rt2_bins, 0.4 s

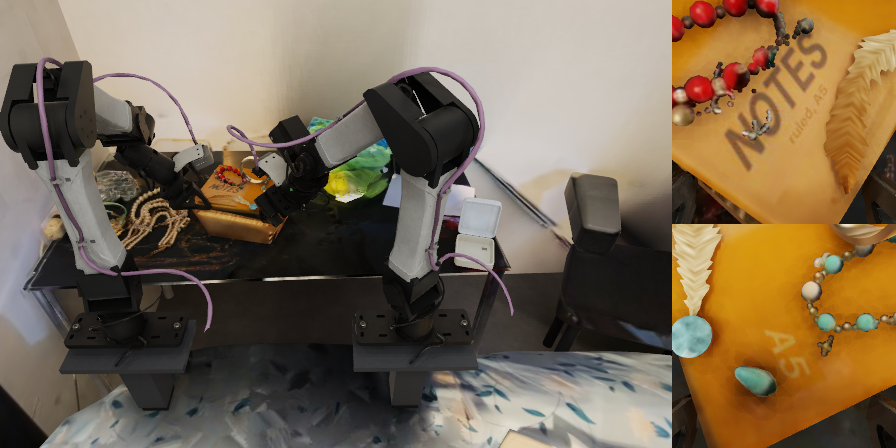R 272 4 94, 40 44 -80, 76 -65 2, 81. L 322 177 96, 21 -62 -76, -95 -32 -1, 80. Camera -490 -121 713, 75 1 -66, 0 -100 -1

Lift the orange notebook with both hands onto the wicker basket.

0 127 129 124 132 126 130 29 130 132 123 135 126 130 28
